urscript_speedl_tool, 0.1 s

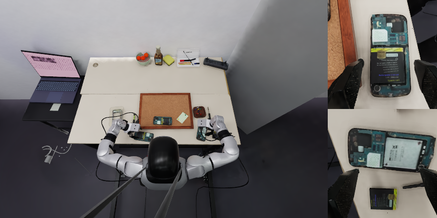R 276 940 301, -16 99 1, 16 2 99, 73. L -173 952 279, 62 77 -12, -17 -2 -99, 60. Camera 1002, -1 90 44, 100 1 0

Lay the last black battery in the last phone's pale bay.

speedl(in_tool([-0.054, -0.007, 0.006, -0.03, -0.07, 0.03]), a=5) # right
rq_move(24) # right
speedl(in_tool([0.000, 0.000, 0.000, 0.00, 0.00, 0.00]), a=5) # left
rq_move(70) # left
